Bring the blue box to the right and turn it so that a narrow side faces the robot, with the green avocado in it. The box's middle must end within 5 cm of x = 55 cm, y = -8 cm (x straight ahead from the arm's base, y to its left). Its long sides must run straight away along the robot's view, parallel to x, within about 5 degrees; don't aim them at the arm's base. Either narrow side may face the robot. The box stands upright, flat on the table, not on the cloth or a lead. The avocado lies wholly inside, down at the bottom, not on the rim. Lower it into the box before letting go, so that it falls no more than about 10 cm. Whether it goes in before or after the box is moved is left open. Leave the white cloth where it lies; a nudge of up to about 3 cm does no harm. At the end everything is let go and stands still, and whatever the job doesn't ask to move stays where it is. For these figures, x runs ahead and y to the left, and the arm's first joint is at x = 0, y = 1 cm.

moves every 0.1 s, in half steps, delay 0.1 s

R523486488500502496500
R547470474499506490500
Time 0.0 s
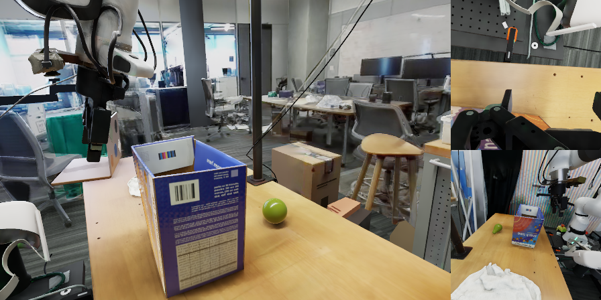C518 R434539370469595498449485585088e369443294

R551468472499506490500
R564458466498508487500
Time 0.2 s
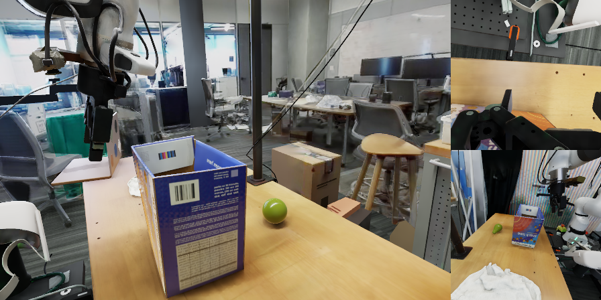C518 R436538369470595498450486585088e369443294

R570454460499508486500
R573450455497508485500
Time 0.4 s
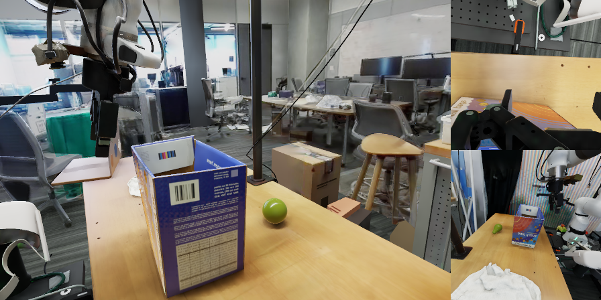C518 R441536367473596499451487586088e369443294

R580454454497508485500
R585462454497508485500
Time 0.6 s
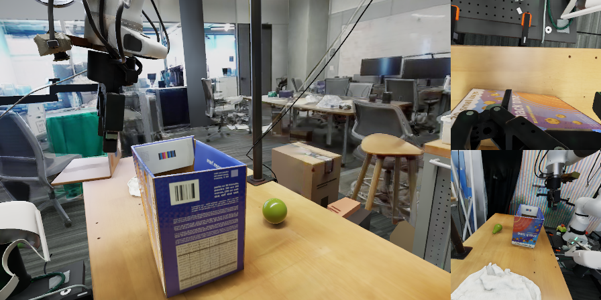C518 R448533364478597499453490588088e369443294

R585468457497508485500
R592476461497508485500
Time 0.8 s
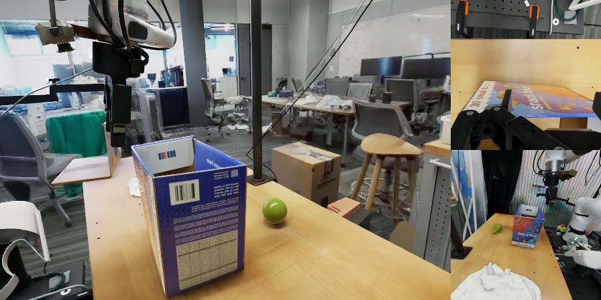C518 R452531361480598499455492589088e369443294

R602484464500508484500
R604490468499506486500
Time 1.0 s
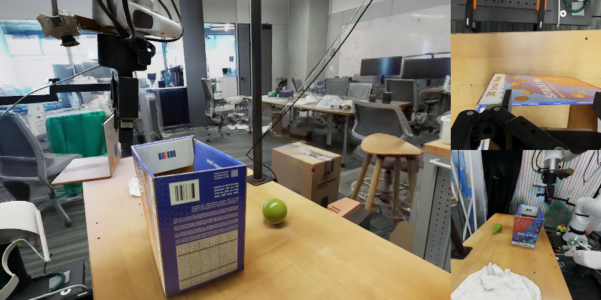C518 R458529359484599500457494590088e369443295

R606492469499506486500
R603492470499506486500
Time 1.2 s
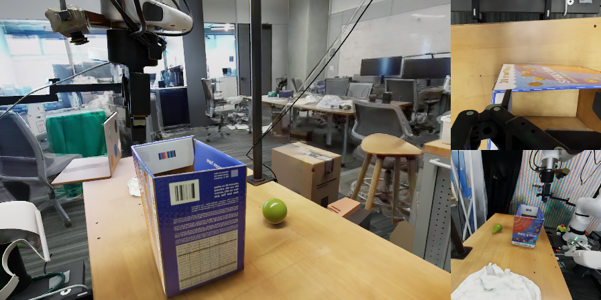C518 R465528356488599500460495591088e371443296

R595492472499504486500
R579494476498502487500
